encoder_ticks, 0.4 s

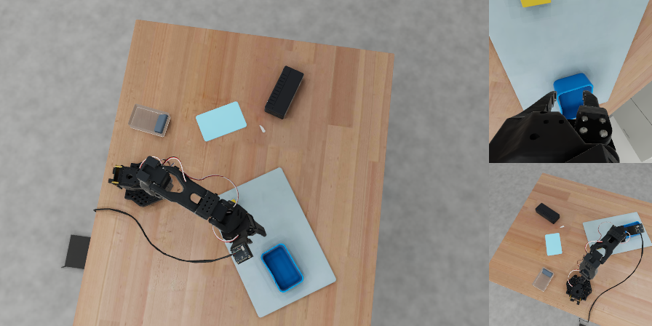R joints 22 1 17 42 55, 255 -96 73, 48 -19 -86, 78 53 32, 29. Camera 245 -215 1292, -3 22 -97, 99 13 0
2297,2061,2239,2522,2669,29

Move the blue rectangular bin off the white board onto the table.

2340,2266,1966,2621,2740,28
